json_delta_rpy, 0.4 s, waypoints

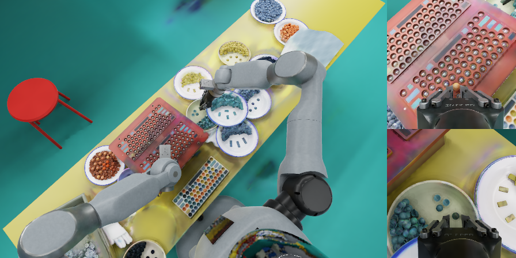R 526 -369 15, 22 25 -94, 76 -65 0, 24. L 402 -45 106, 31 -18 -94, -64 -77 -7, 14. Camera 154 26 1148, 25 -24 -94, -68 -73 0

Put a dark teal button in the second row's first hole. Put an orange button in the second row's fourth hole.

{"right": {"position": {"x": 0.9, "y": 1.2, "z": 0.2}, "rotation": {"roll": 0.4, "pitch": -0.1, "yaw": -0.3}, "grip": 0.06}, "left": {"rotation": {"roll": 0.0, "pitch": -0.1, "yaw": -0.1}, "grip": 0.29}}
